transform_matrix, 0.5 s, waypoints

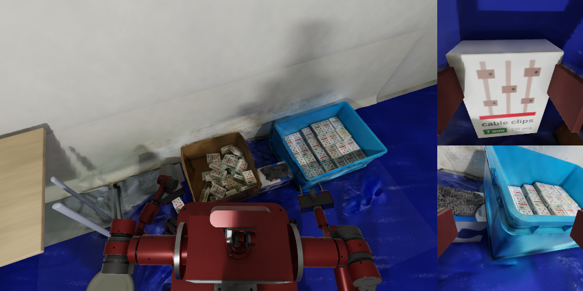R 384 -428 266, 93 -2 -37, 10 -95 29, 92. L 371 343 22, -12 -14 -98, 52 -85 6, 56. Camera -116 37 1555, 51 3 -86, 2 -100 -2
right matrix: 0.362 0.099 0.927 0.384 0.310 -0.951 -0.019 -0.428 0.879 0.294 -0.375 0.266; gripper: 0.092
left matrix: 0.847 0.519 -0.115 0.371 0.503 -0.852 -0.143 0.343 -0.172 0.063 -0.983 0.022; gripper: 0.056

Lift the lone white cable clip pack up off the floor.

right matrix: 0.361 0.100 0.927 0.384 0.310 -0.951 -0.019 -0.427 0.879 0.294 -0.374 0.267; gripper: 0.091
left matrix: 0.853 0.509 -0.113 0.390 0.493 -0.858 -0.143 0.350 -0.170 0.066 -0.983 0.083; gripper: 0.045
